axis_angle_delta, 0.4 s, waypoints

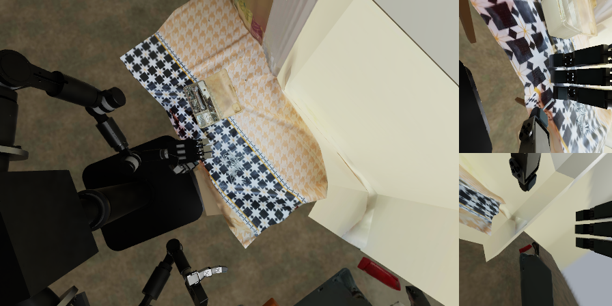R 344 -468 196, 92 0 -39, -1 100 -3, 114, tips -112 -40 144, -161 -173 131, -136 -196 131, -109 -214 123. L 404 40 4, 18 -6 -98, 91 39 14, 31, tips -111 66 131, -105 107 124, -78 122 123, -54 140 121. Camera 519 -35 1200, 2 4 -100, 93 -37 0

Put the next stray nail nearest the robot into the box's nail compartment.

right position: 0.0 0.0 0.0; rotation: -0.95 0.28 -0.11 0.1; thumb: 0.0 0.0 0.0; index: 0.1 0.1 0.0; middle: 0.1 0.1 0.0; ring: 0.0 0.0 0.0
left position: 8.0 1.9 9.9; rotation: -0.04 -0.72 -0.69 26.3; gripper: 3.1; thumb: 0.0 -0.1 0.1; middle: 0.0 0.0 0.0; ring: -0.1 0.1 0.0
